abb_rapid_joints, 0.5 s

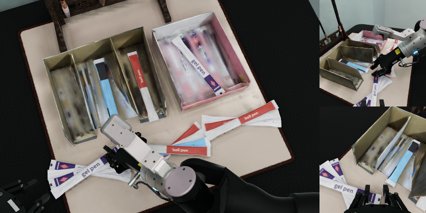R joints 27 19 -61 -99 50 40 -35, 442 74 48, 64 42 -64, 58 -81 5, 28. L joints -13 88 42 -108 -56 -5 -35, 365 228 147, 40 -79 -47, -89 -46 1, 28. Camera 179 49 1000, 31 -9 -95, -28 -96 0
T_ROB_R: MoveAbsJ [27.1,19.1,-61.4,-99.4,50.3,39.9,-35.3], vmax, fine, tool0;
T_ROB_R: g_MoveTo 27.7;
T_ROB_L: MoveAbsJ [-12.5,87.7,42.4,-108.0,-56.1,-5.2,-35.3], vmax, fine, tool0;
T_ROB_L: g_MoveTo 27.9;

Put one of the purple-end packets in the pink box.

T_ROB_R: MoveAbsJ [42.0,26.4,-68.1,-96.6,49.6,44.7,-7.9], vmax, fine, tool0;
T_ROB_R: g_MoveTo 27.5;
T_ROB_L: g_MoveTo 27.7;
